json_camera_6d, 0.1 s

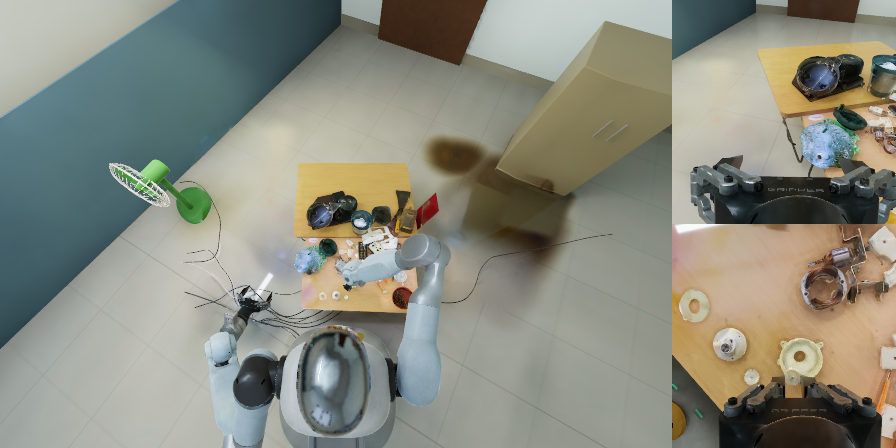R 76 311 1368, 2 40 92, 66 -70 29, 17. L -321 277 1176, 24 -48 84, 96 23 -14, 104. Camera 1432, -1 -41 -91
{"right": {"position": [0.076, 0.311, 1.368], "rotation": [-0.753, -0.599, 0.273, 0.658, -0.696, 0.288], "gripper": 0.017}, "left": {"position": [-0.321, 0.277, 1.176], "rotation": [0.129, -0.845, -0.519, 0.963, 0.232, -0.138], "gripper": 0.104}}

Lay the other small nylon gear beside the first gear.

{"right": {"position": [0.086, 0.340, 1.363], "rotation": [-0.703, -0.645, 0.299, 0.711, -0.648, 0.275], "gripper": 0.010}, "left": {"position": [-0.321, 0.277, 1.176], "rotation": [0.129, -0.845, -0.519, 0.963, 0.232, -0.138], "gripper": 0.104}}
